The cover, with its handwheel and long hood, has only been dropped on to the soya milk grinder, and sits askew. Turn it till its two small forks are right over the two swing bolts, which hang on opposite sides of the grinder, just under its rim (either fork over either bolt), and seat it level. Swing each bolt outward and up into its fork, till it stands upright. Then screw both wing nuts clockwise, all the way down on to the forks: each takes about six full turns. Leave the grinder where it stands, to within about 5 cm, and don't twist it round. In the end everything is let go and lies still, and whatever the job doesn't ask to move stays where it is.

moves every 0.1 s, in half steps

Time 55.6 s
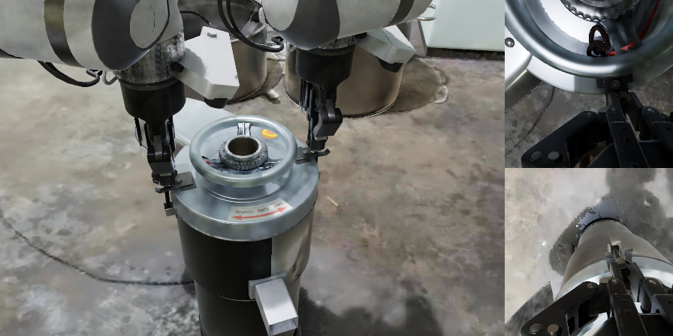C540 R521619400499600500505500400014e549461341 L467619381499600500505500400014e447459324

R498492499501646498500 L494492499501646498500
R499492497501654498500 L495492502501652498500
R497492496501656498500 L495492502501656498500
R497492496498658499500 L495492504501658498500
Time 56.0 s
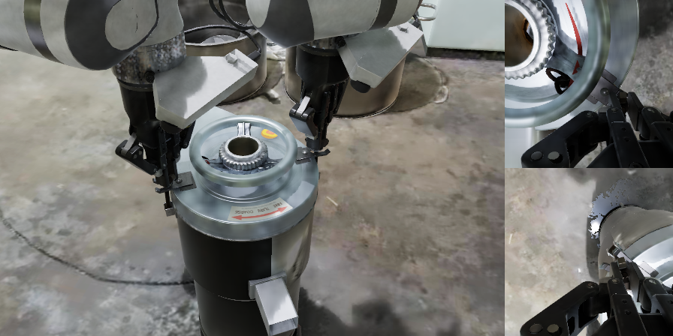C540 R521619400500600501436500423014e543461338 L467619380499600499436499423014e441459326

R497492496498658499500 L497492505501658498500
R497492496497658501500 L496492507501658498500
R496492495497658501500 L498492508501660498500
R496492495497660501500 L500494509501660498500
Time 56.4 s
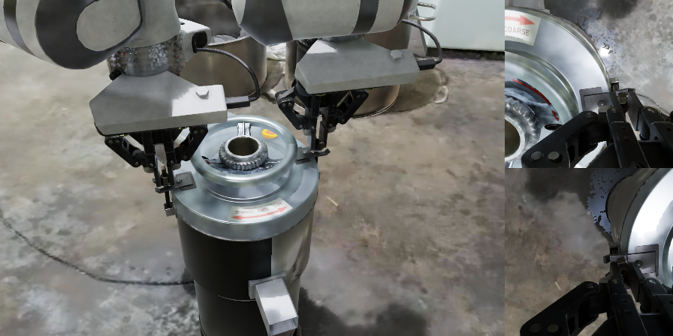C540 R521619400500600502400500491014e537461335 L466619380499600500400499492014e435459329

R494492494496660500500 L501494510501660498500
R494492494495660502500 L504494509500658500500
R492492493495650502500 L504494509500650500500
R492492493496642503500 L507494508499642502500
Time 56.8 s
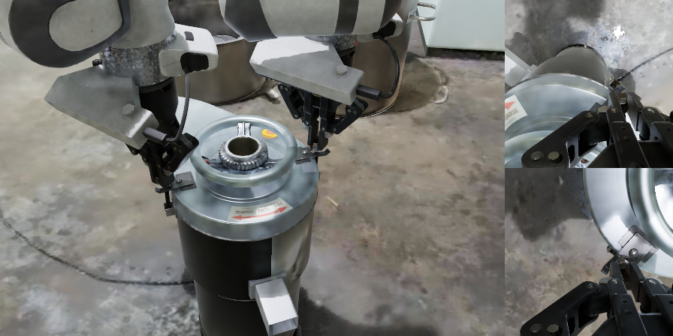C540 R522619400501600502422500563014e531462331 L465619380501600501422500563014e428459331

R491492495496616503500 L508494507499618502500
R491492495496592503500 L510494508499596502500
R495466497495544504530 L506466506499546502530
R501438498495502504530 L504440502499504502530
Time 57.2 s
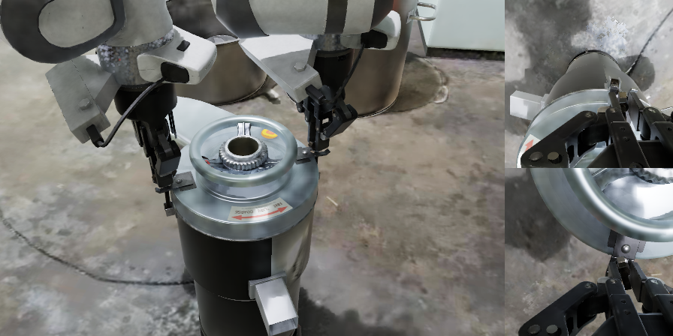C540 R522618400502600502452499588021e529463329 L466618381502600500452501588020e424459332

R499440497494446503527 L502440501498446504528
R498452492494400503518 L489452499499402506519
R497470485492370502510 L484468491496372507511
R499484481493358501500 L484480487496358507500
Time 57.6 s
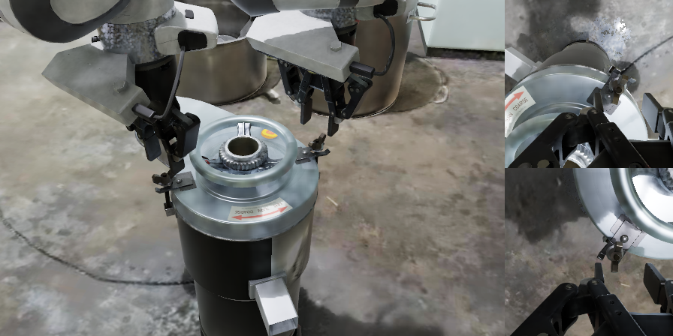C540 R522612402501600502417500555044e533459328 L467613382503600501417502555044e426456328

R500490484495352502500 L489486487497352505500
R498492487496350503500 L491488491497350505500
R499492490498348504500 L494488494498350504500
R498492492499348502500 L496488495501348503500
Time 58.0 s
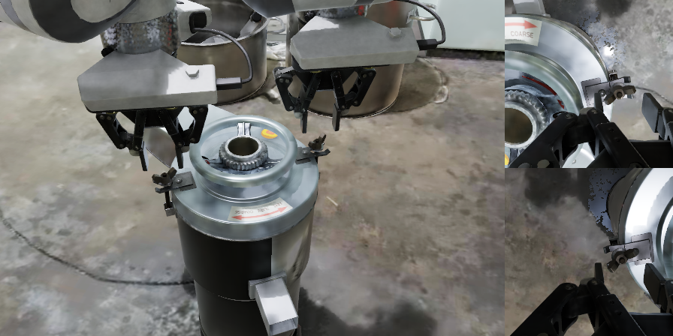C540 R522612401501600500402501481044e539458331 L466613381500600499402500481044e432455325

R498490492499348502500 L495488497502348501500
R498490492499346502500 L496488495502348501500
R500492491499346502500 L497488494502348501500
R502492492499346502500 L497488494500348500500
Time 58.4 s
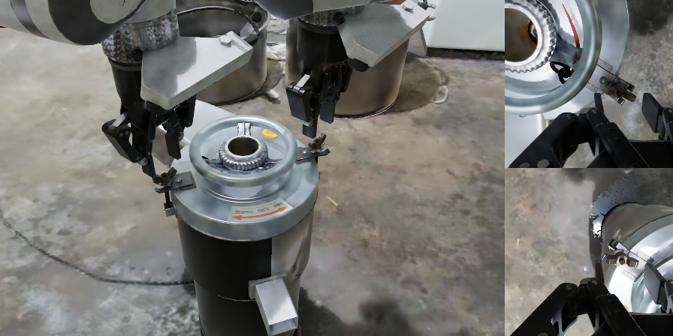C540 R522612401500600500446500416044e545457334 L466613381500600500445500416044e438455322

R502494492500348500500 L498488495500348500500
R502494492500348500500 L498488495500348500500
R499506493500386500500 L498500495500386500500
R498516492500426500500 L499512493500426500500
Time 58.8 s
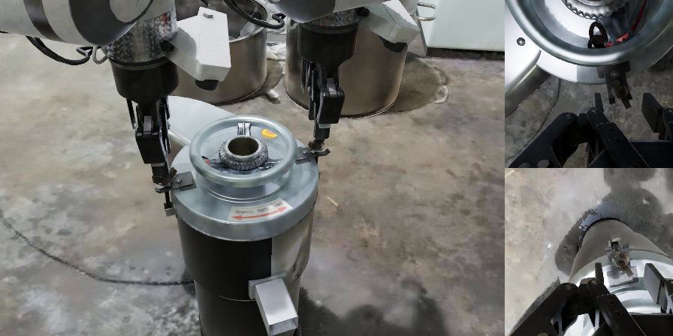C540 R522612400500600500512500401044e551457337 L466613382500600501512501401044e443455320

R498524492500458500500 L499520493497458501500
R498528492500474500500 L497526496499474502500
R497532494498482499500 L498528499499482502500
R497534496498486499500 L502528501500486500500
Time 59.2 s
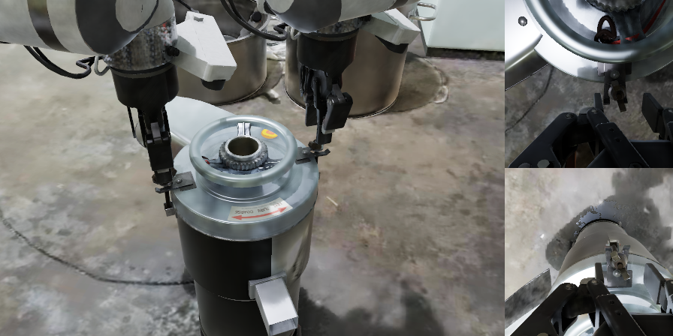C540 R522614399500600501527501404044e551457338 L466615381500600500527500404044e445456321

R496534498498486499500 L504528502500488500500
R497530501499488502500 L504526505500490500500
R496522503499492502500 L507518504500492500500
R497516505 L509512505
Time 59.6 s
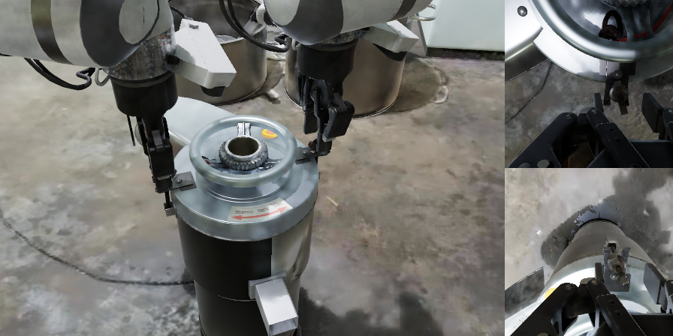C540 R521616399500600500532501405044e551459340 L465617380500600501532501405044e446458322

R499510506 L509508505
R497510505 L509506505
R497510505498498499468 L507506504498498499468
R495510504498498499468 L505506503497498501468
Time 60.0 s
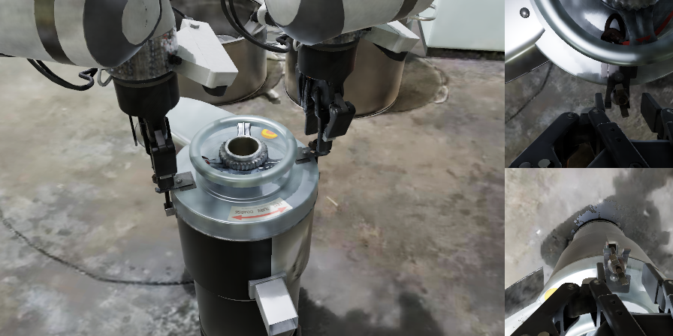C540 R522616399499600500533501406036e551459340 L466618381500600501534501406037e447458322

R495510504498498499471 L504506500497500501470
R497510505498498499480 L503504499497500501480
R498508504498500499490 L502502496497500501488
R500506500
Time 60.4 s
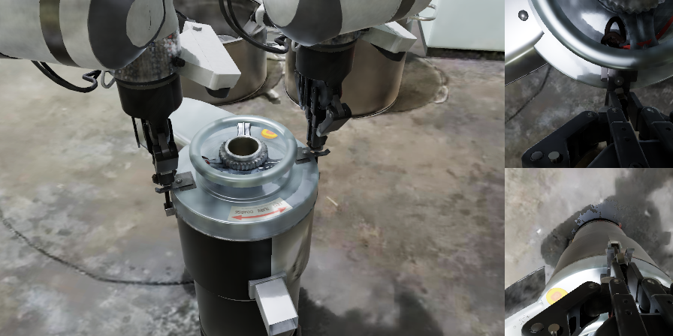C540 R521617399499600500534501406012e551459341 L466618381500600500534500406013e447459323

R500506500
R500506500
R500506500
R500506500
R500506500498530499500 L500498500500528500500
R500506500498558499500 L500498500500558500500
R500506500498600499500 L500498500500600500500
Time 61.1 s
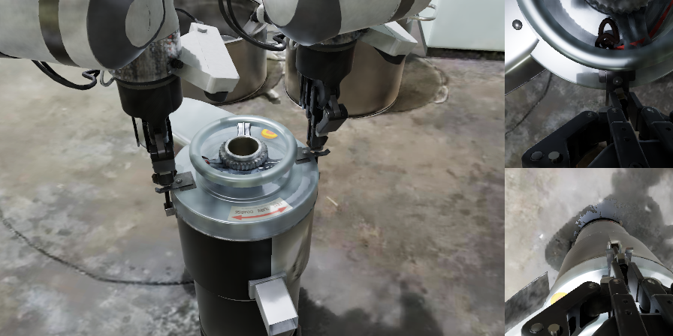C540 R521617399499600500519500402012e550460340 L466618381500600500519500402013e446459323

R500506500498628499500 L500498500500628500500
R499506497498644499500 L500498500500646500500
R497506496498652499500 L500498500500654500500
R497506496498656499500 L500498500501656498500
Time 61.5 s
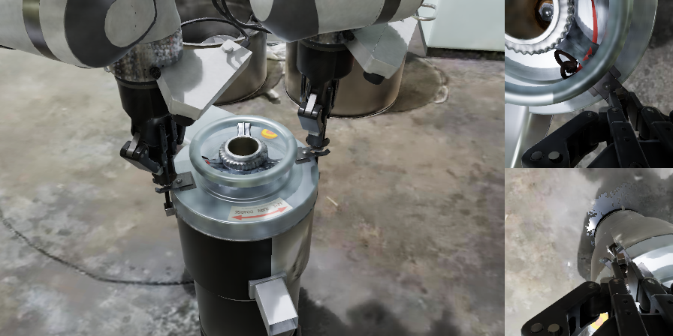C540 R521617400499600501452500412012e545460338 L466618381499600500452499412013e441458326

R498506495498658499500 L500498500501658498500
R497506494496658498500 L501498503501658498500
R497506494496658498500 L501498503501660498500
R495506493496658498500 L501498503501660498500
